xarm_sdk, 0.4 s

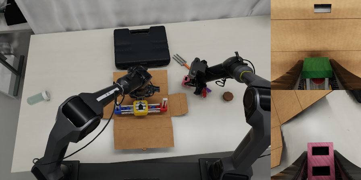R 388 -232 54, 18 52 -83, 95 -33 0, 30. L 326 -9 43, 7 1 -100, 3 -100 -1, 32. Camera -2 1 868, 39 1 -92, -1 -100 -2
right.set_servo_cartesian([388.3, -232.2, 54.4, -179.9, -33.4, 71.0])
right.set_gripper_position(254)
left.set_servo_cartesian([326.2, -8.5, 42.8, -179.5, -4.2, 1.9])
left.set_gripper_position(271)

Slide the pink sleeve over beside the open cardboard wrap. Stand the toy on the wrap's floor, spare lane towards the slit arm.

right.set_servo_cartesian([388.3, -231.4, 44.8, -180.0, -33.4, 71.1])
right.set_gripper_position(0)
left.set_servo_cartesian([324.4, -11.0, 33.8, -179.9, -4.3, 1.5])
left.set_gripper_position(0)
